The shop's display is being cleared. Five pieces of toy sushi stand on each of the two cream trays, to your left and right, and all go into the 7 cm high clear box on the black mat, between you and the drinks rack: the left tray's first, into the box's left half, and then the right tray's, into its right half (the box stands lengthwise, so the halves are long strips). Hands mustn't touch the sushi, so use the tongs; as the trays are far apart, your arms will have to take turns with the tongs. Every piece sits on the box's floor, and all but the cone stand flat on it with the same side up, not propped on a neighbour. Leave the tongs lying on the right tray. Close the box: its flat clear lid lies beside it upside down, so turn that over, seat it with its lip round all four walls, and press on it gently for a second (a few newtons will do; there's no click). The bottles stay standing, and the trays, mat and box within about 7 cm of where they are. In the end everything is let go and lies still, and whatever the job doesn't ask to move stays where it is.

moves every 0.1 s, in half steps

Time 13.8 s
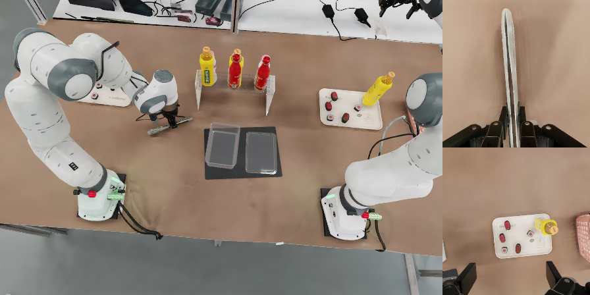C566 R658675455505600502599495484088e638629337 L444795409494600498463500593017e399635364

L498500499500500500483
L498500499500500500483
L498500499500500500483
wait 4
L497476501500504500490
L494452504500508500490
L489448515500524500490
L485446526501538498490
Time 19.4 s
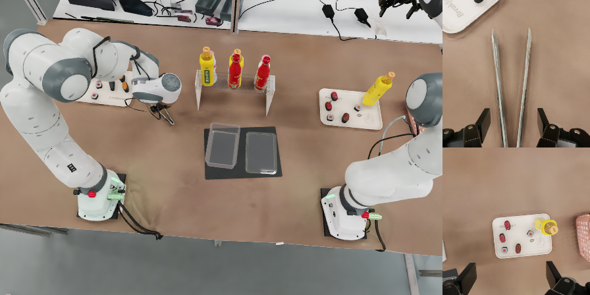C566 R658675455505600502599495484088e638629337 L433785429473592530577502564062e396633361

L492456499543502531500
L497456503543502531500
L500460504539504527500
L501466507533504525500
L502478512524504516500
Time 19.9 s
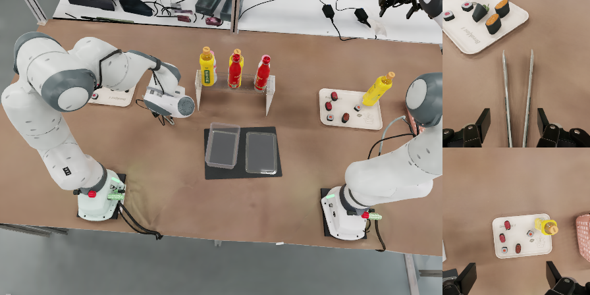C566 R658675455505600502599495484088e638629337 L432779427457575550576502565062e401633357

L500488515515504511500
L499496517509504504500
L497496518507504503500
L496496516506504502500
L496494516506504502500
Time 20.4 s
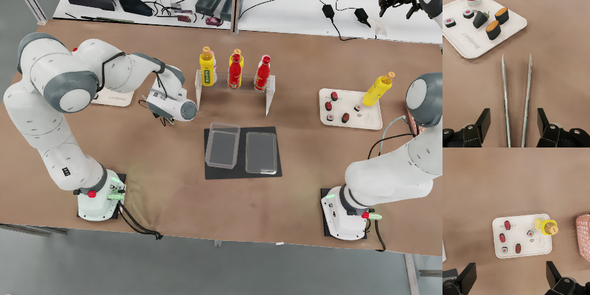C566 R658675455505600502599495484088e638629337 L432778428455572553577501564062e403634356

L496496514
L496498509
L498500504
hold
hold
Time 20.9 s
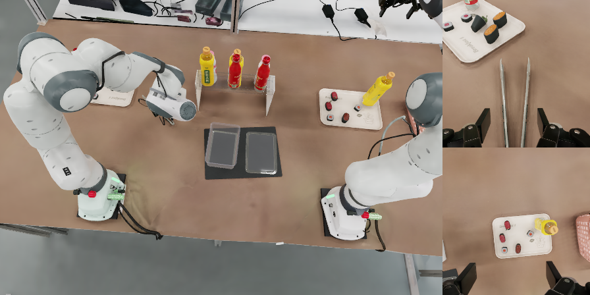C566 R658675455505600502599495484088e638629337 L432778429455571554577501563062e402634357

hold
hold
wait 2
L496516505
L491532507
L487552510500498500500
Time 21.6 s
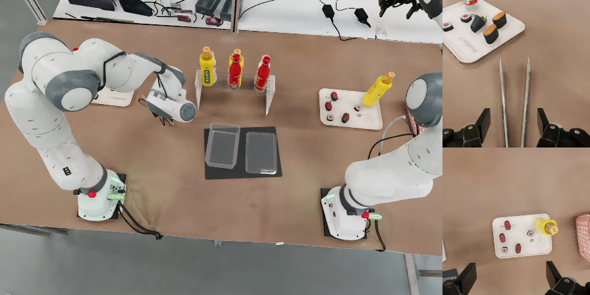C566 R658675455505600502599495484088e638629337 L431779429455570555578500563062e404635358

L486562512
L492558510
L495554511
L498544510
L499536508
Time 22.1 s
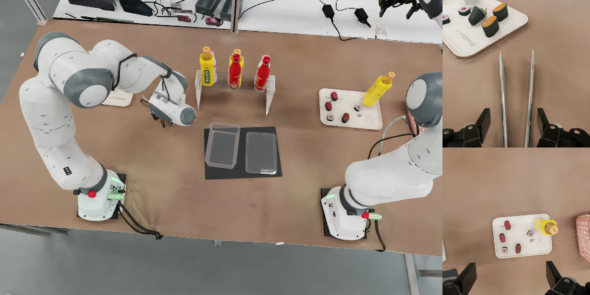C566 R658675455505600502599495484088e638629337 L429787431453569555577501564062e409639363

L500530506
L500526504
L500524504
L500524504
L498526504
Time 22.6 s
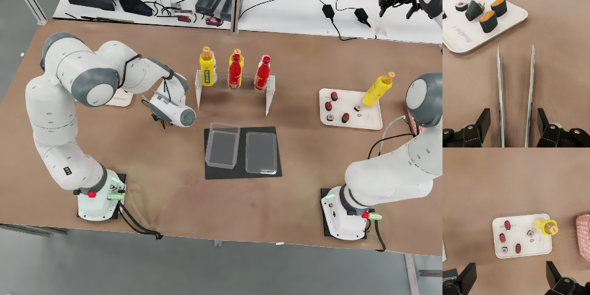C566 R658675455505600502599495484088e638629337 L428792432454569555577501564062e411641365

L498522504
L499516502e512506496
L502510501e509502495
L502506501
L505502498
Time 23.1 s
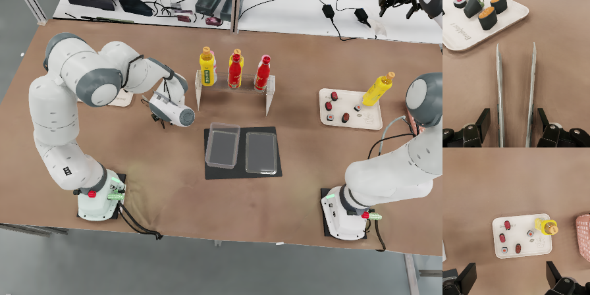C566 R658675455505600502599495484088e638629337 L427794433454570554577501564062e413643366

L506502496
L504502495
L502500496
L500500496
L497500497
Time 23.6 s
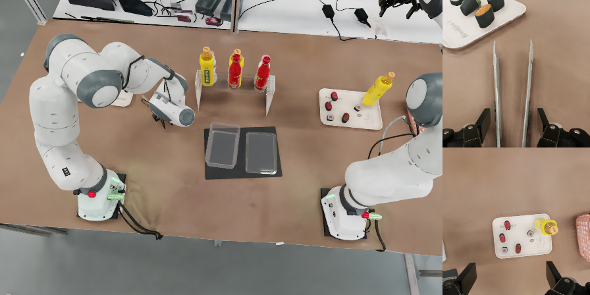C566 R658675455505600502599495484088e638629337 L429794433455571555577500563062e413643365

L495500496
L495500496
L495500496
L495500496
L496500494497498501460
L495500496498498499460
L497500497498498499460
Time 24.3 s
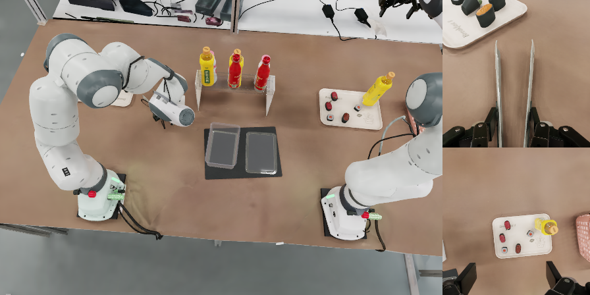C566 R658675455505600502599495484088e638629337 L428794433455571554577500564038e413643365

L497500497500498500460
L499500497500498500470
L499498497500498500480
L499498497500498500483
L499498497500500500483
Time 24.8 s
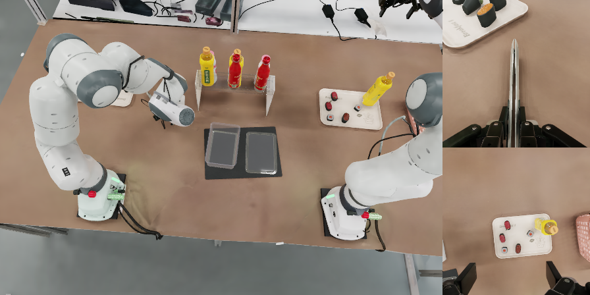C566 R658675455505600502599495484088e638629337 L428794432455571554577500564017e413642365

L499498497499500502483
hold
hold
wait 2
L500476500
L500452500
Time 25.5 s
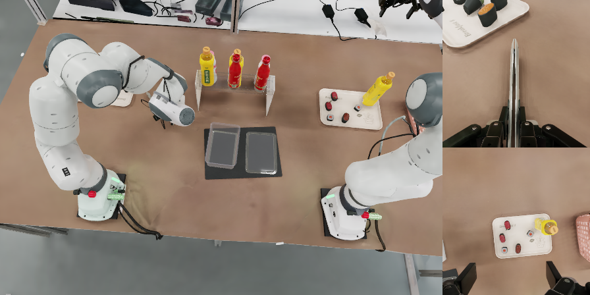C566 R658675455505600502599495484088e638629337 L428794432454571553576501565017e413642365

L501420503
L500392504
L495364513500504496490
L488348519495506491490
L475356533486512486490
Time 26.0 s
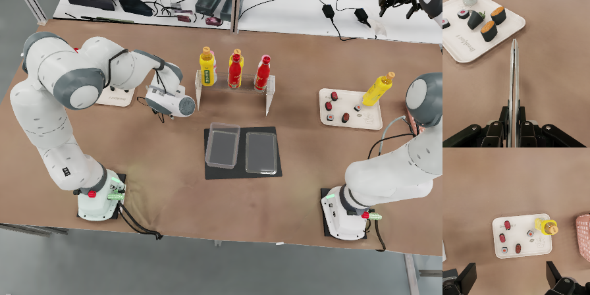C566 R658675455505600502599495484088e638629337 L430779433455574551577503563017e403635359

L463368547480516481490
L457396556475518477490
L457418558474518474490
L459436557474518474490
L465448553475518477490
